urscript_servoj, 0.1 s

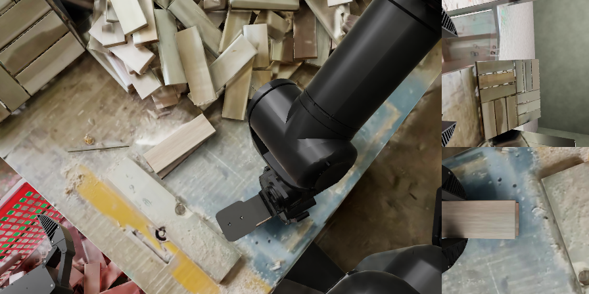R joints 44 -150 -47 -142 -128 48 -21, 221 -133 43, 1 0 -100, 97 -23 1, 47. L joints 2 8 9 -158 16 76 -4, 473 221 175, 95 -17 -25, -17 -99 0, 94. Camera 221 12 825, 18 -17 -97, -69 -73 0
servoj([0.7711, -2.6218, -0.8130, -2.4831, -2.2279, 0.8362, -0.3657]) # right
rq_move(128) # right
servoj([0.0312, 0.1466, 0.1593, -2.7520, 0.2843, 1.3257, -0.0620]) # left
rq_move(0) # left

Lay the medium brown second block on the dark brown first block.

servoj([0.7954, -2.6301, -0.8024, -2.4775, -2.2132, 0.8222, -0.3770]) # right
rq_move(248) # right
